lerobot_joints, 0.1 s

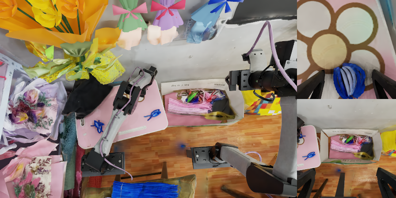R joints -12 75 90 -78 -6 -12, 281 -318 492, 46 0 -89, 2 -100 0, 90. L joints -30 174 132 -60 -23 -116, 434 106 19, 4 43 -90, 99 -10 -1, 69. Camera 59 36 1029, 29 -1 -96, -6 -100 -1
{"right_j1.pos": -12.1, "right_j2.pos": 75.2, "right_j3.pos": 89.7, "right_j4.pos": -77.9, "right_j5.pos": -5.8, "right_j6.pos": -11.9, "right_grip.pos": 100, "left_j1.pos": -29.6, "left_j2.pos": 174.1, "left_j3.pos": 132.4, "left_j4.pos": -59.5, "left_j5.pos": -23.4, "left_j6.pos": -115.7, "left_grip.pos": 76}

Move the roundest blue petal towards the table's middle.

{"right_j1.pos": -12.1, "right_j2.pos": 75.2, "right_j3.pos": 89.7, "right_j4.pos": -77.9, "right_j5.pos": -5.8, "right_j6.pos": -11.9, "right_grip.pos": 100, "left_j1.pos": -29.6, "left_j2.pos": 174.4, "left_j3.pos": 132.1, "left_j4.pos": -58.5, "left_j5.pos": -23.1, "left_j6.pos": -115.7, "left_grip.pos": 70}
